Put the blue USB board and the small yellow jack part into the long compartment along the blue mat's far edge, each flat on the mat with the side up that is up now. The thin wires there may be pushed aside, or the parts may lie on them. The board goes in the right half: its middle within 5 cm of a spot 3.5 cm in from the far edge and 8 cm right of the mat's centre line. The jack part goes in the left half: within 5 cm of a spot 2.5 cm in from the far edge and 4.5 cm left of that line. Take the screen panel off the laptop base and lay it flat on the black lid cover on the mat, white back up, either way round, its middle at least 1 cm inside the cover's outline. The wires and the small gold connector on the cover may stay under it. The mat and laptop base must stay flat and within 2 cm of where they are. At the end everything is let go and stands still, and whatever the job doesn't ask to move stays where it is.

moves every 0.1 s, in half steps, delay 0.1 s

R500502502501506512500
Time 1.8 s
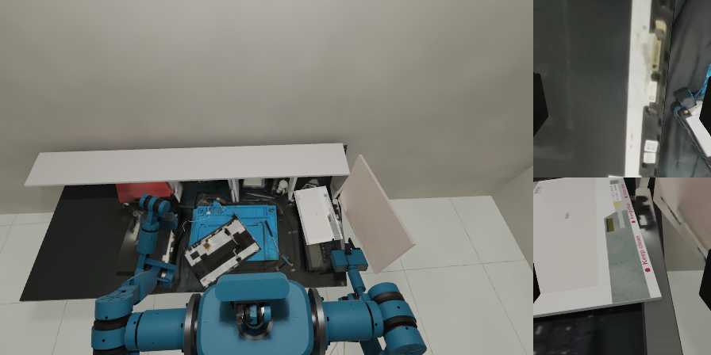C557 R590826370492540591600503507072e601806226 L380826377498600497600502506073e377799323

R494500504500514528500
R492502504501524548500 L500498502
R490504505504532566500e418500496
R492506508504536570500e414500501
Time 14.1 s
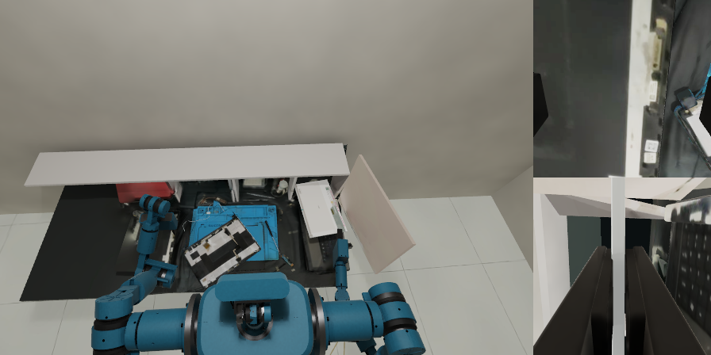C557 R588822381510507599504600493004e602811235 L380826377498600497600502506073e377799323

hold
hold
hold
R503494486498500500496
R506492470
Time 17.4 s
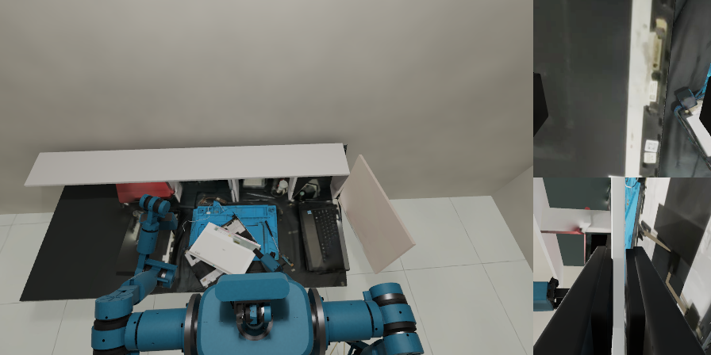C557 R487830358431520570520598492004e593817253 L380826377498600497600502506073e377799323

R500508498498500500514
R500500500498500500509
R498502502496500496512e513504525
R498512504492500494510
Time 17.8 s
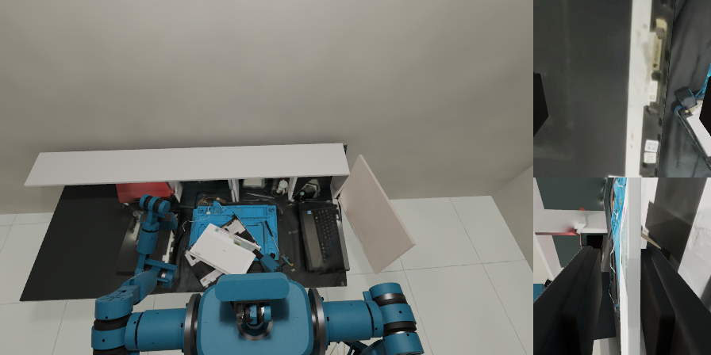C557 R487833357432522570520597488019e593817253 L380826377498600497600502506073e377799323

R494512504490500493515
R496514506488500493511
R494512506490500493515
R496512504490500493512
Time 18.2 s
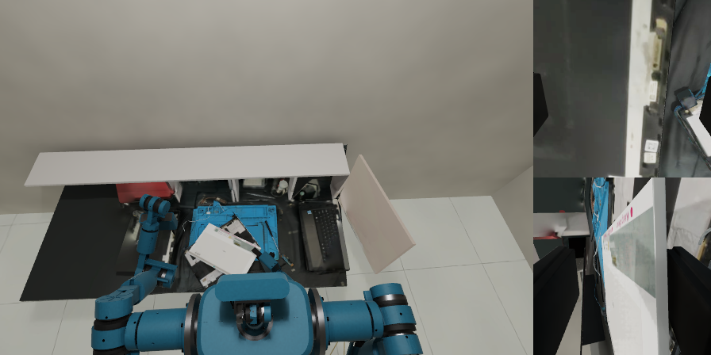C557 R487836358434532568525595480041e596818262 L380826377498600497600502506073e377799323

R496512504490500493515
R496512506490500493512
R496512504488500493515
R496514504490500493511
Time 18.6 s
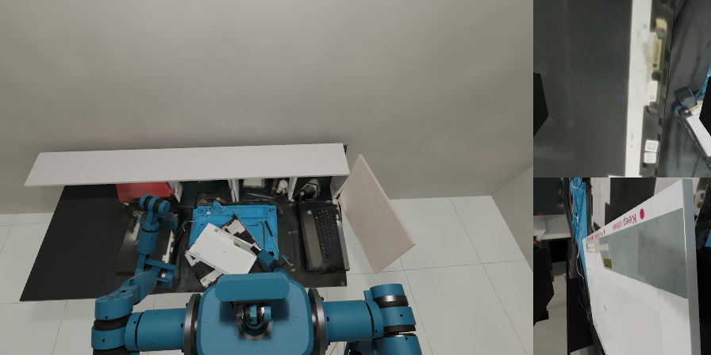C557 R486840359437541566529591471064e596819268 L380826377498600497600502506073e377799323

R506506494
R517500483
R519500479
R517500481
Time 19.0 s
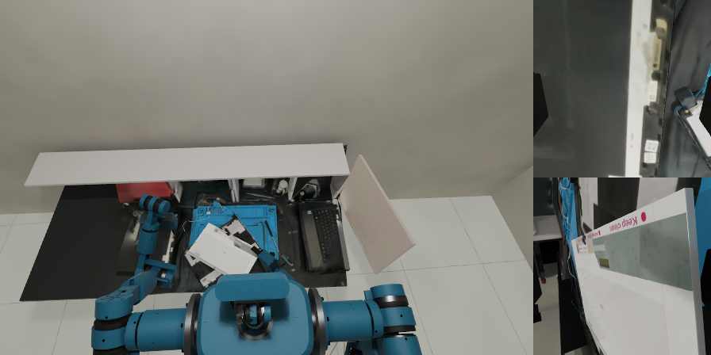C557 R488840358437544564531590469071e597819269 L380826377498600497600502506073e377799323

R511500487
R508502492
R504502496
hold
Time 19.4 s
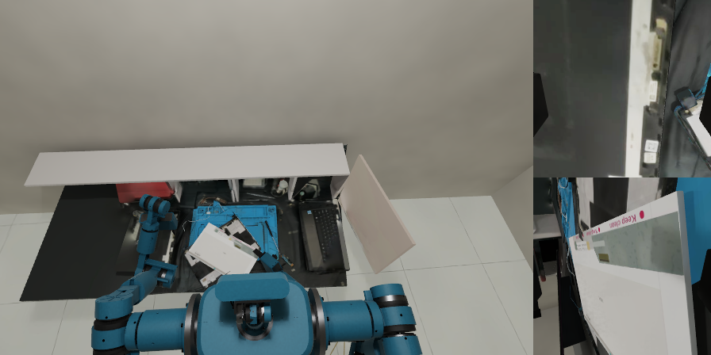C557 R490840355437544564531590469071e599818267 L380826377498600497600502506073e377799323

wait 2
R500484500
R500468500500498498500
R514470495497486476500
R529476492494474456500
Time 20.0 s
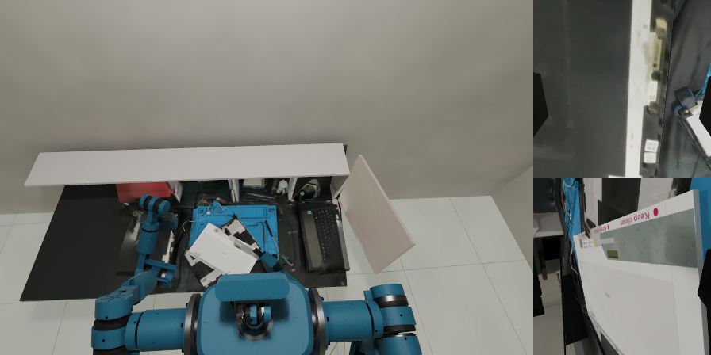C557 R491837354438548562536588469071e599818271 L380826377498600497600502506073e377799323

R534472494495466450500
R538476492493464444500
R540474492495464444500e434478613
R536470492495462444500e419474594
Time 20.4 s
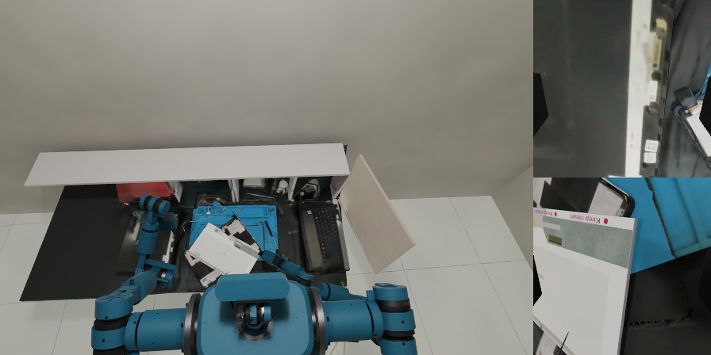C557 R501834352452576544576561478071e597815299 L380826377498600497600502506073e377799323

R549468487493466446490
R559462485495466448490
R563464485495468450484
R563462485494472456487e446470543
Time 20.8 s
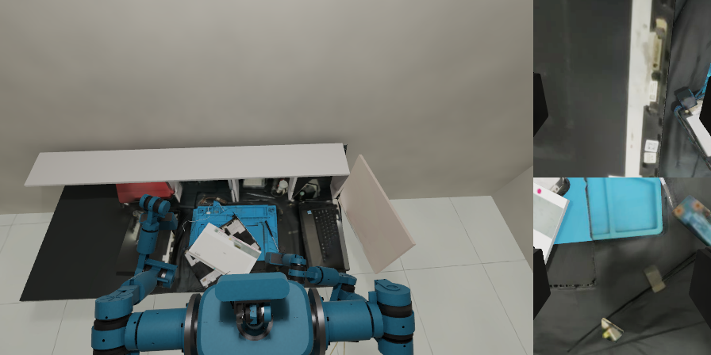C557 R514828348480594528598521500059e582808317 L380826377498600497600502506073e377799323

R545474490498480472491e463484518
R522486493499488484494
R512494497498494492500
hold
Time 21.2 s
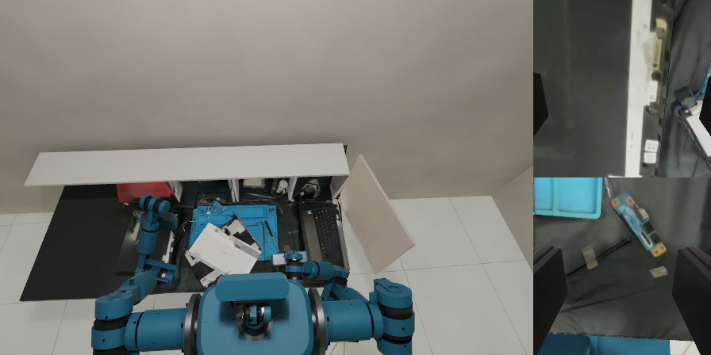C557 R522823346496597524599501512047e575804323 L380826377498600497600502506073e377799323

hold
hold
R494492502494498498504
R488484501486494497500
R476470505476488495512
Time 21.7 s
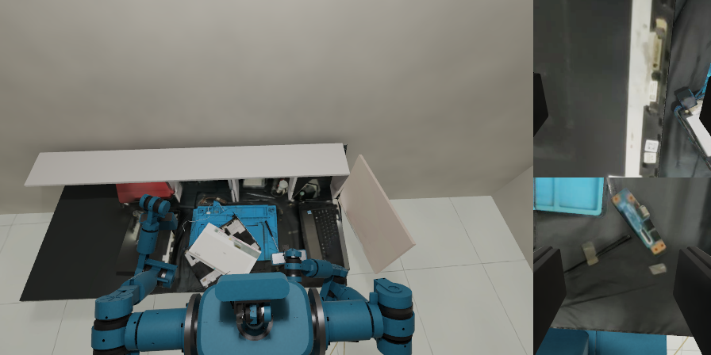C557 R522822346496598520599501514049e572802325 L380826377498600497600502506073e377799323

R466458506466482494511
R466458508468484496512e463440562
R472464506474488495509e481440563
R485474509484492495505
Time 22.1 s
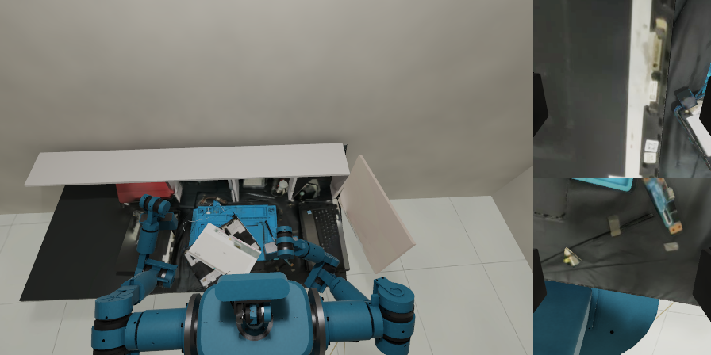C557 R515815346499600499597501525066e563794333 L380826377498600497600502506073e377799323

R490484505490494497500
R494492502494496500500e507480522
Re513488517
R504500504
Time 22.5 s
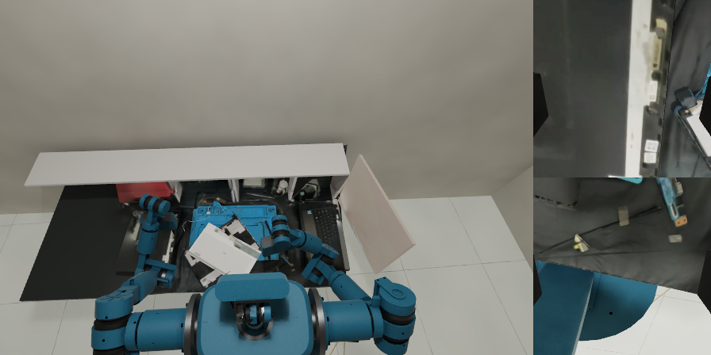C557 R513811347501599489595502530071e562788339 L380826377498600497600502506073e377799323

hold
hold
R502506500498516500500 L520502501502508500500
R506512500496532502500 L540504500504518498500
R510522501494554504500e534520494 L576510498506532496500
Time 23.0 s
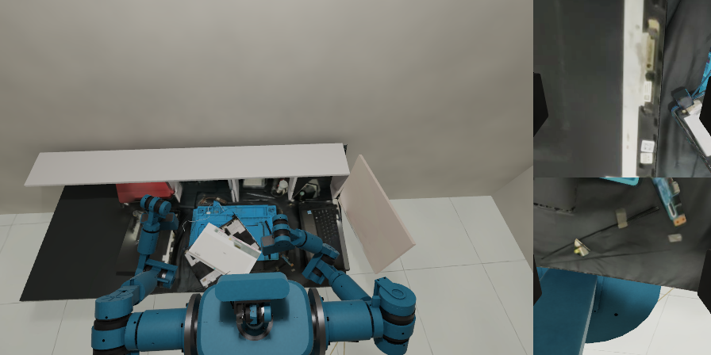C557 R513812348500599489598502521071e563789339 L382826377498600499600502502073e378800323

R514532501490576503500e547526491 L606512500510542495500
R522534503488580503500 L614514498510548495500
R518534501490578503500 L614516496510548497500
R516534499490578505500 L614514494510548495500
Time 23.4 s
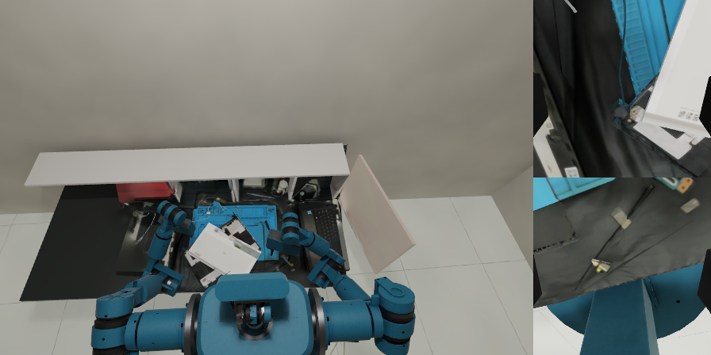C557 R517818348490598485593504464071e570795334 L405829377503600506595499470073e385803320

R516532501490580507500e544540460 L615514490508548494500
R516534501492580508500e548540457 L609514484508548492500
R520534503494578508500 L605514478508550492500
R518534501495578510492 L600514471506548492495
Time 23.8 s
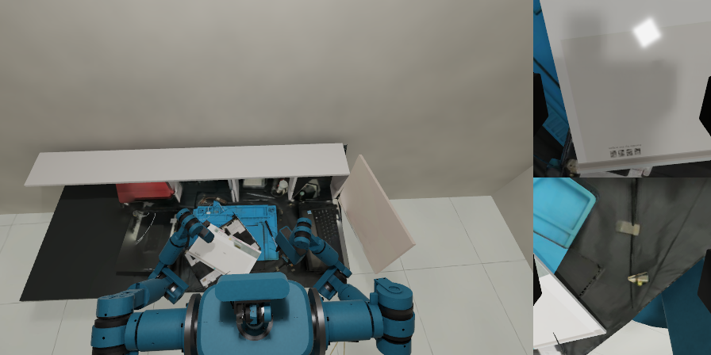C557 R520824348477597489560505420071e577804326 L426831375510599511580498440073e390805319

R518534499495580510492 L598512465505548490495
R518534499497580510490 L594512459505550488494
R516536499499578512492 L591512453505550488495
R516536497499578512490 L585510445503550488493
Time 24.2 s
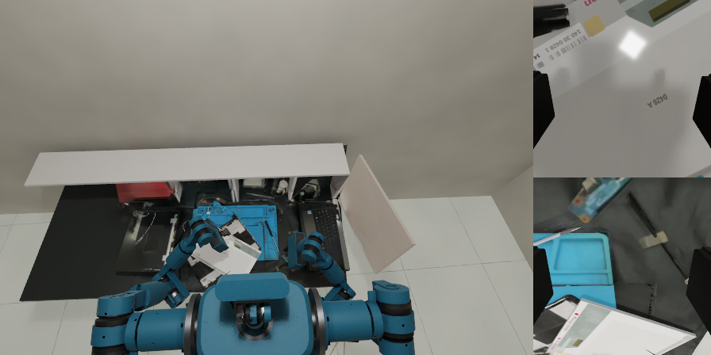C557 R523831349467594505500505400060e580813307 L448834368522597510551497414066e394807317

R518534499499578510492 L583510440501550488494
R516532497501570510491 L581510438501550486492
R512528495501562510493 L580510434501552486494
R508520494498542506495 L578512434499552488493
